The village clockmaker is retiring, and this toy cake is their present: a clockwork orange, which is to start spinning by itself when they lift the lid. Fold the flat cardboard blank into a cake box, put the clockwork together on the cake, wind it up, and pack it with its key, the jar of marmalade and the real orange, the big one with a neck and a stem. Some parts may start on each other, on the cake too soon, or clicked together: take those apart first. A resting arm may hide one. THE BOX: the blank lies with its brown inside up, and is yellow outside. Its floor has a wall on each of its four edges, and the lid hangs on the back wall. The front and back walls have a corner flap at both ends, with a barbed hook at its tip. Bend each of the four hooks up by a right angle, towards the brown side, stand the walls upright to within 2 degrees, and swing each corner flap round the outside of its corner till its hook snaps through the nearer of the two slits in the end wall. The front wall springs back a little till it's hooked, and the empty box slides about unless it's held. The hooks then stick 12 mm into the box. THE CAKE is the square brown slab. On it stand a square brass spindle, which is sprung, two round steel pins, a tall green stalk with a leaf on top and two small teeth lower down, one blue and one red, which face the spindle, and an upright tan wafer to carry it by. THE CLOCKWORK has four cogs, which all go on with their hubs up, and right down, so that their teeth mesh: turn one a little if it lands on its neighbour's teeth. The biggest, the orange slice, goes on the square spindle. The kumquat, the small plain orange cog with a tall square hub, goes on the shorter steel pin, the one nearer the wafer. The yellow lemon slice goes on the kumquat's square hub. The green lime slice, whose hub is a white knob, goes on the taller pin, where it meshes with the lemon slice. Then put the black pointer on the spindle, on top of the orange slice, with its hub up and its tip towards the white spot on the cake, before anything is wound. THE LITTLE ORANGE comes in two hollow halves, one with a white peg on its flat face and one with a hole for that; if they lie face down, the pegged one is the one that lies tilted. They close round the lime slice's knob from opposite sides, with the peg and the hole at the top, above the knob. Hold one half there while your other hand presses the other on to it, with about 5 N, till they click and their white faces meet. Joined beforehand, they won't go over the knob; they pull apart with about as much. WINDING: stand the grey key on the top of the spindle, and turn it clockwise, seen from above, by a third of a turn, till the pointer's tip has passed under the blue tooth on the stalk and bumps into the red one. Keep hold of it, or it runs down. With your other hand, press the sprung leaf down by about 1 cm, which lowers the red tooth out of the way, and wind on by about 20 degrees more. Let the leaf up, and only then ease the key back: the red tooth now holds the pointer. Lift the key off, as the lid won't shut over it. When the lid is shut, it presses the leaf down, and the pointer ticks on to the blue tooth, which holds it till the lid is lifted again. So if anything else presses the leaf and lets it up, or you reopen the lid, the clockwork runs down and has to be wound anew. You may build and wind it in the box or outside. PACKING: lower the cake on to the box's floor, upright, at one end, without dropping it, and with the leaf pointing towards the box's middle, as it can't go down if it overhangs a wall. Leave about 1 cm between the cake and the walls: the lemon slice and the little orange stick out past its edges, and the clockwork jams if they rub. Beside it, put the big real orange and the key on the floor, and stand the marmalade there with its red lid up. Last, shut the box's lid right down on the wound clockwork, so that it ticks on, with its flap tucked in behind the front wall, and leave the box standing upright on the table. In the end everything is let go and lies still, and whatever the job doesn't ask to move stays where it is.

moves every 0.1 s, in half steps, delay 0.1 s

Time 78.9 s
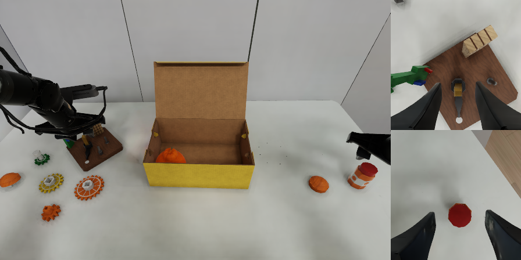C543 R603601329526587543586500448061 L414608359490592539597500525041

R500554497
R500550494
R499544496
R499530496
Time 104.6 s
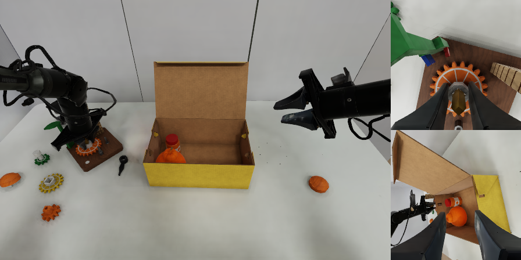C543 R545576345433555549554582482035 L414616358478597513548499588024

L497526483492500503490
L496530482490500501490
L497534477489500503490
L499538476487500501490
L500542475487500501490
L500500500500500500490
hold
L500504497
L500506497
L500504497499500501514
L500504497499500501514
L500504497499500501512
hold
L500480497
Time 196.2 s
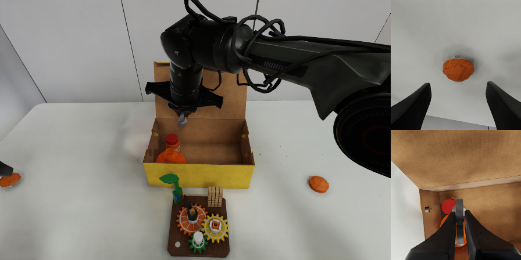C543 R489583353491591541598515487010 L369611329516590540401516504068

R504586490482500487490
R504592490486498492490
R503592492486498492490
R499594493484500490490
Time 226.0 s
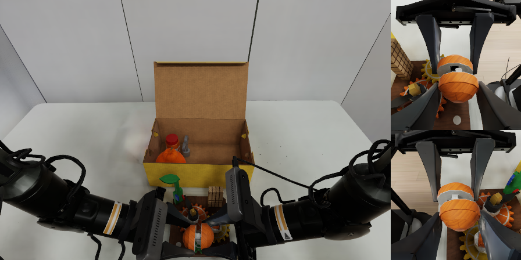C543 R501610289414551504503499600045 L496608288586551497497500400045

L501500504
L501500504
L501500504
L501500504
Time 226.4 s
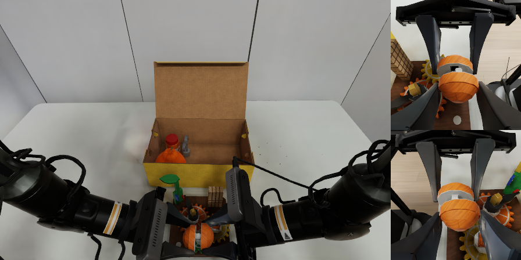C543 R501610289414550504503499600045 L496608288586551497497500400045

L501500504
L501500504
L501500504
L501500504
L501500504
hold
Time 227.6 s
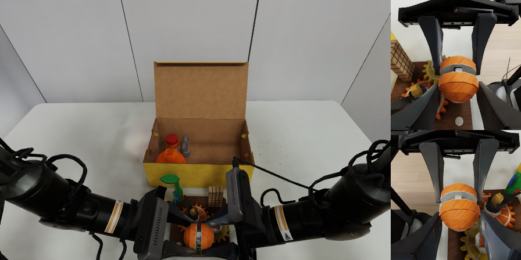C543 R501610289414550503503499600045 L496608289586551497497500400045

R492496503 L506498500499500499490
R492494503 L506496500
R490494504501500504490 L507496499500500497490
R489492503 L510494499
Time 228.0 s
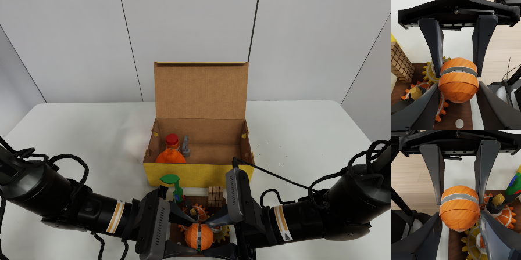C543 R501609288413550503503499600045 L497608289586551497497500400045

R487490504 L510492499
R484488504503500506490 L513490499500502494490
R484488504503500506490 L516488499500502494490
R484486504 L516486499
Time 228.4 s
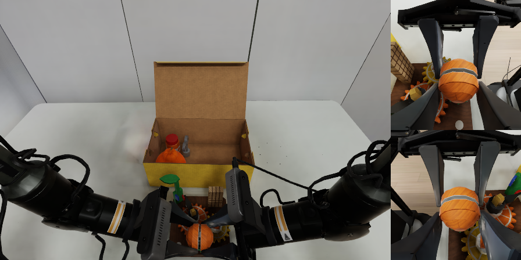C543 R501610288413550503503499600045 L498608289586551497497500400045

R484484504503498503490 L513486499500502497490
R486484503 L511486497
R486486503 L511486497
R486486506504498504490 L510486499
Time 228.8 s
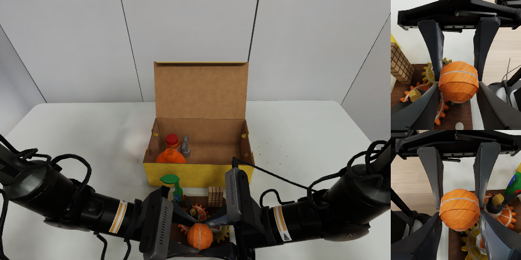C543 R501610288414550503504500600045 L498608289586551497497499400045

R486484506504498504490 L510486499
R486484506504498504490 L510486499
R484486504504498504490 L510486499
R484486504506498503490 L510486499
R484484504506498503490 L508488497
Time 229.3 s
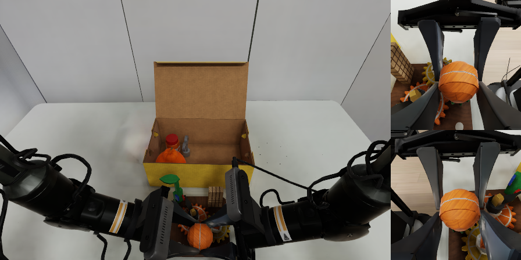C543 R501610288414550503504501600045 L498608289586551497498499400045

R484484504506498503490 L508488497
R486486503504498504490 L510486496503502497490
R486486503506498506490 L510486496
R486484503506498506490 L510488496
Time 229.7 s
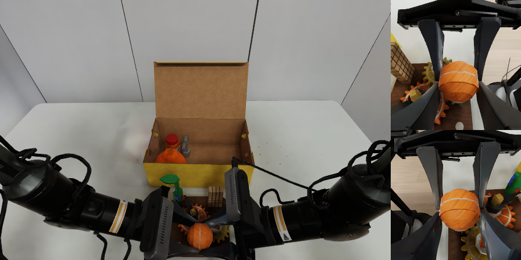C543 R501610289414551504504500600045 L498608289585552498498500400045

R490488501503500506490 L506492497
R494492500501500504490 L503494497500500497490
R497496500 L500498497
R501500499499500501490 L496502499499498499490
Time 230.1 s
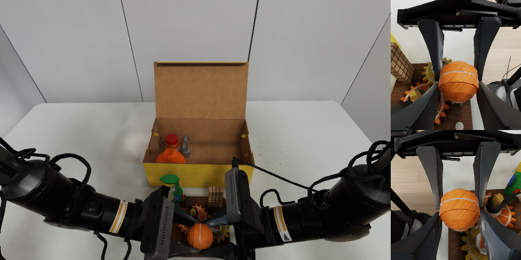C543 R501610288414551504504500600045 L498608289585552498497500400045

R500500500499500501514 L496502499499498499514
R500500500499502501511 L496502499497498497512
R500500500499500501509 L496500499497498497510
L496502499
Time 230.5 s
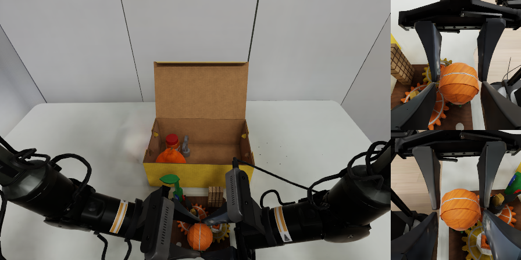C543 R501610288413550504504500600055 L498608289586551498497500400055

L494504500
L493504499
R516482501 L476486499
R531464500501502501500 L458470500
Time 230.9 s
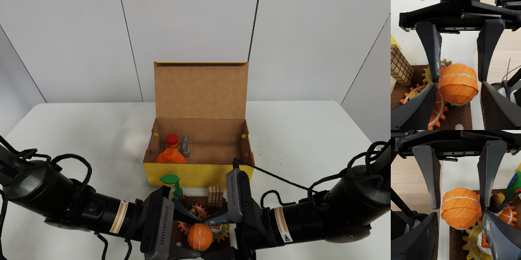C543 R501610288413550503504500600055 L498608289586551498497500400055

R537448506506512492500 L442460507503486503495
R535444510510522482500 L435460511504478507495
R525450520504540470500 L422466535507452513482
R517454525499554467500 L411470558510430518484
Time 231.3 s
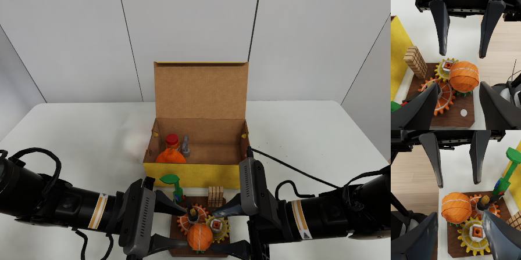C543 R506600289417554513511494599055 L490599291585551509507505400044

R511456531487570473500 L398470577506412517475
R511454540479582482500 L388468586501404513483
R509450542472590492500 L386468586492404506479
R507446541466594497500 L386468584486406500486
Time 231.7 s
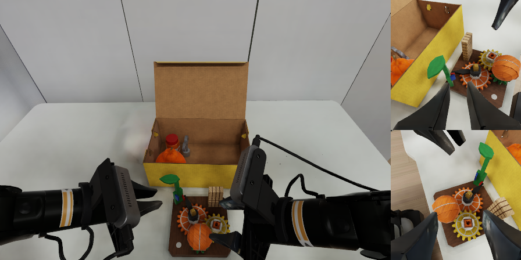C543 R508594293435567535546498589055 L474592306567555550553511416013

R509450537463594500500 L391470581475408492488
R510452538465596501500 L397468581469412486500
R510466552467594496500 L412468585463416477500
R510484561466592494500 L418470588459418470500
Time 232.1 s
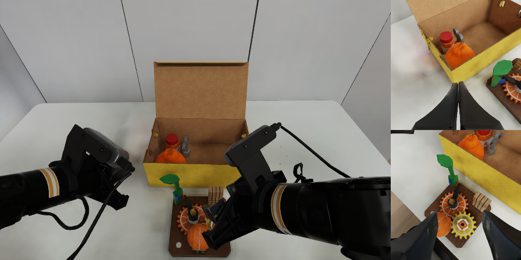C543 R508587299457576549583511555055 L459586319541560568587498450000

R510528564466584483500 L431474592455422460500
R510562561467578473500 L442482592450426456500
R511572551472564472500 L459488598448434451500
R513562541479554476500 L472490599448442445500
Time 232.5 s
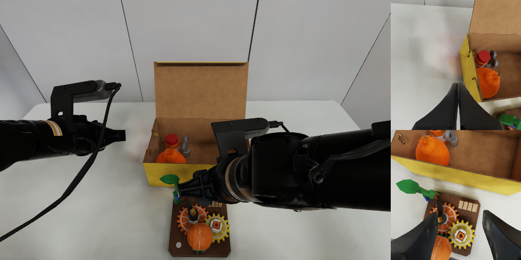C543 R507595309487587547598506516055 L451580336526569567595469495000

R511532523487534487500 L492492602449452438500
R509510511494520494500 L504496603450460431500
R506496503497512497500 L520498602453470425500
R504494501499508499500 L531500602455478421500
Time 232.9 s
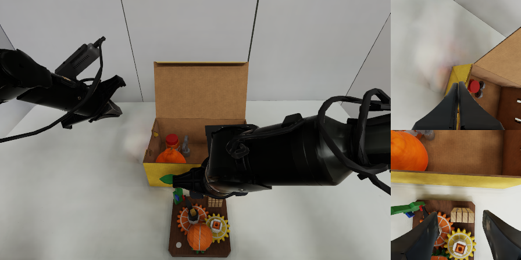C543 R508599312497590543600501504055 L451578355536574556575441530000

R506494500499508499500 L538498600459488417500
R506494500499508499500 L544496600462494414500
R506494500499508499500 L545494599470502411500
R507494501499506499500 L547490597476508408500
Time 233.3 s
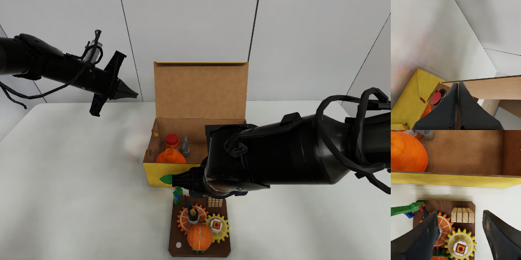C543 R508599312497590543600501504055 L458578374564561546539422549000

R507494501500506497500 L545486593489516410500
R507494501500506497500 L543482588498522411500
R506494500500506500500 L547480561507518436500
R506492500500506497500 L552482535508512460500
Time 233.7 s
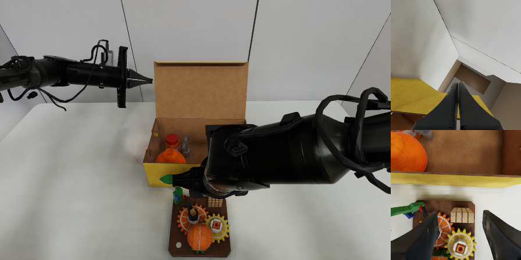C543 R508600312497590543600501503055 L465579391588528539503415552000

R506492500500506497500 L561482513507508482500
R504492501501506499500 L566480501504508490500
R506494503500506500500 L545484497503506494500
R504494501 L518490499
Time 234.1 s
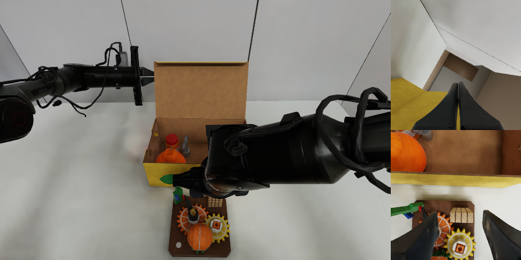C543 R508600312498590543600501503055 L474577393591520537499413550000

R504492501 L499496501
R504494501 L492498503
R504494501 L492496503
R503494500 L492496503
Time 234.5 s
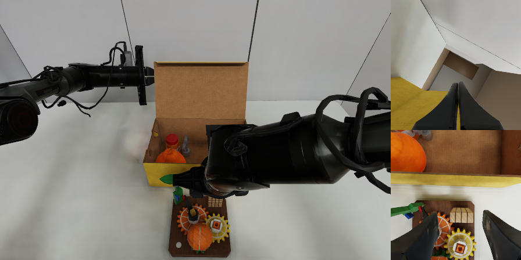C543 R508600312498590543600501503055 L477577393591520536499413550000

R503492500 L490494501
R504494501 L490496501
R504494501 L490496501
R503492500 L490496501
R503494500 L490496501
R503494500 L490496501
R504494501 L493496501
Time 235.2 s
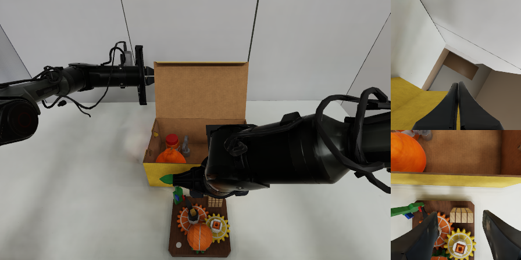C543 R508600312498590543600501503055 L477577393591520536499413550000

R504492501 L494498500
R503494500
R503494500
R503494500
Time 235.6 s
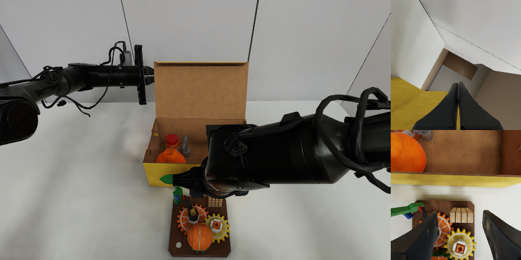C543 R508600312498590543600501503055 L476577393591519537499413549000

R503492500
R504492501
R504494501
R504494501
R503494500
R503494500
R503494500
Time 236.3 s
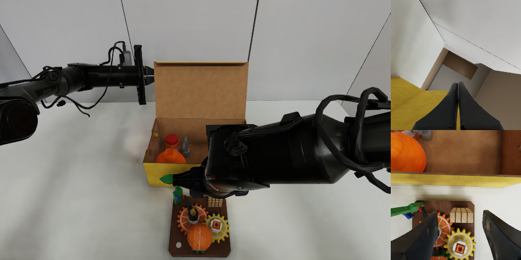C543 R508600312498590543600501503055 L476577393591519536498413550000

R504494501
R503520503
R501546501500506497500
R501550501
R500542500
R500522500
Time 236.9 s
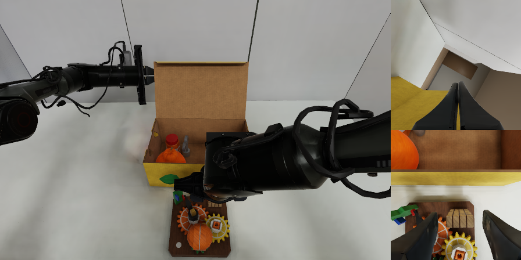C543 R509606312501591542600499499055 L476577393591519536498413550000

R500510500
R501504499500500500460
R501504499500500500460
R503504500500500500460
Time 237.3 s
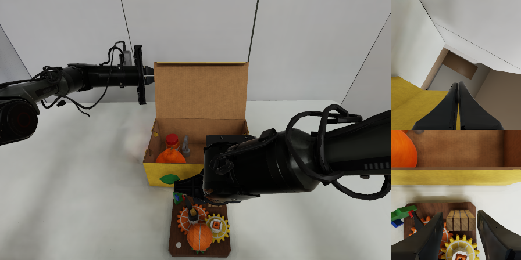C543 R509607312501590543600500499032 L476577393591519536498413550000

R501504499500500500469
R501504499500500500468
R501504499500500500468
R497468500500500503490
R493430501503498506490
R492404503503498506490
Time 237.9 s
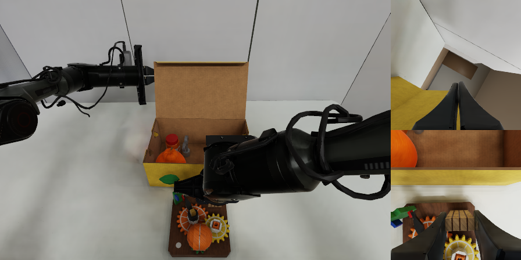C543 R509606312501591542600499500032 L476577393591519536498413550000

R493382507504500507490
R493380510504500507490
R500382508503500506490
R516394527
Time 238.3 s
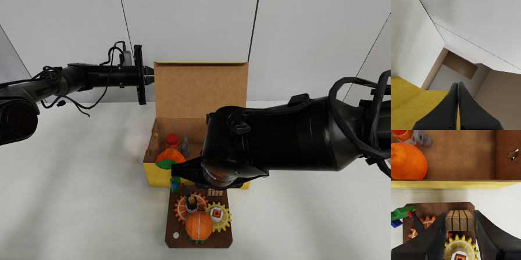C543 R508591313500591542600500500032 L476577393591519536498413550000

R531402542504500504490
R547416564504502504490
R555424578504502504490
R552432589506500506490
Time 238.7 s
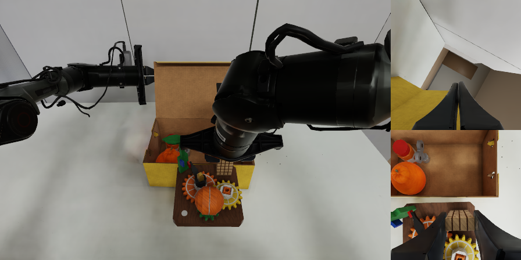C543 R514581320501591542600499499032 L476577393591519536498413550000

R545436596507500504490
R530444603507500504490
R516454609507500504490
R500466607504498504490
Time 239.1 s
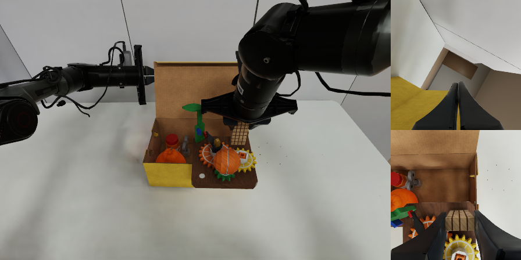C543 R522575338502590543600500497032 L476577393591519536498413550000

R490470606504498504490
R485472592506498506490
R485472581506500506490
R486484554506500506490
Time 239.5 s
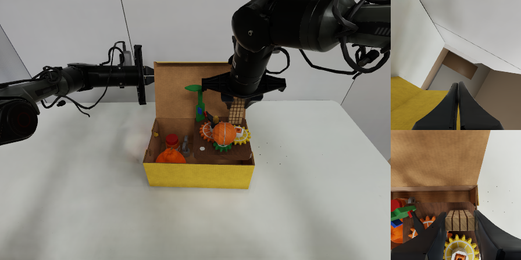C543 R522575354502590543600500497032 L476577393591519536498413550000

R489494534506500506490
R492490517504498504490
R490480513506498506490
R490470510507498507490
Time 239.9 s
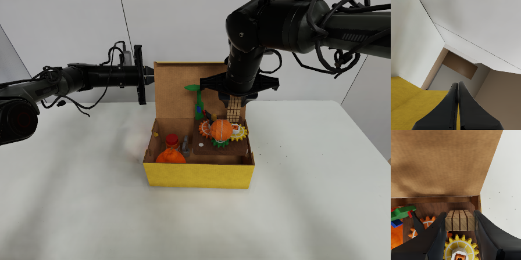C543 R521579357503591541600498497032 L476577393591519536498413550000

R490464510510498507490
R490464510510498507490
R490464510510498507490
R490464510510498507490
R490464510510498507490
R490464510510498507490
R493466510510500507490
R494470508508500506490
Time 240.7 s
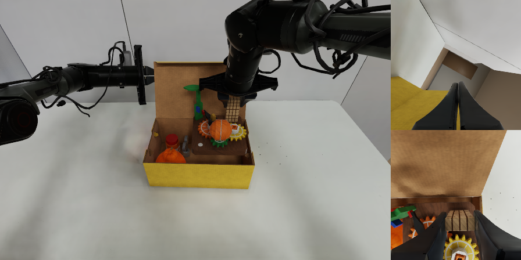C543 R521577358501590543600500497032 L476577393591519536498413550000

R496480504504500504490
R499488501
R500490500
R500492500
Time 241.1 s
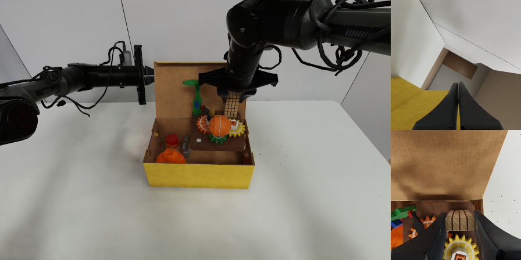C543 R520576358500590544600501497032 L476577393591519536498413550000

R499492499
R499492499
R499492499
R500492500
R500494500
R500494500
R497492500
R499492499
R500494500
R500494500
R500494500
R499500501
R499504501500500503490
R497522503
R496540504
R497558503
R499568501
R501574501
